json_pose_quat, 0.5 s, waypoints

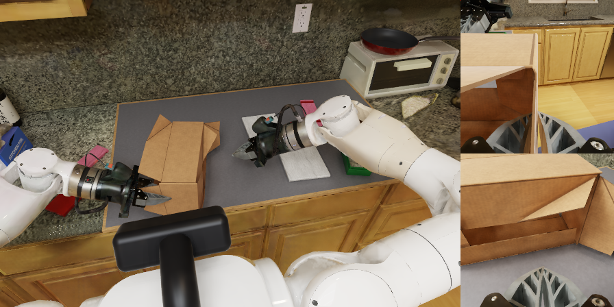R 458 -166 157, 34 77 -54, 91 -40 0, 0. L 356 37 145, -19 -92 -33, -98 20 1, 3. Camera -118 -31 735, 71 -14 -69, -19 -98 0
{"right": {"position": [0.458, -0.166, 0.157], "rotation": [0.265, -0.735, -0.477, -0.403], "gripper": 0.000}, "left": {"position": [0.356, 0.037, 0.145], "rotation": [0.452, 0.517, -0.630, 0.363], "gripper": 0.003}}

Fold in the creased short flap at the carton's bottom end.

{"right": {"position": [0.514, -0.188, 0.204], "rotation": [0.253, -0.747, -0.459, -0.410]}, "left": {"rotation": [0.453, 0.516, -0.630, 0.363], "gripper": 0.000}}
